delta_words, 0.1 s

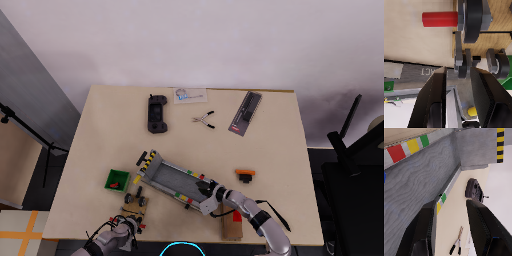R 24 953 262, -73 54 41, -35 -82 46, 30. L -224 1012 155, 13 86 49, -97 0 24, 24. Camera 1099, 0 88 48, 100 1 0

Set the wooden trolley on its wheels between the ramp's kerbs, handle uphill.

R right 0 open 1 L left 3 down 3 near 2 tipaway 0 open 1
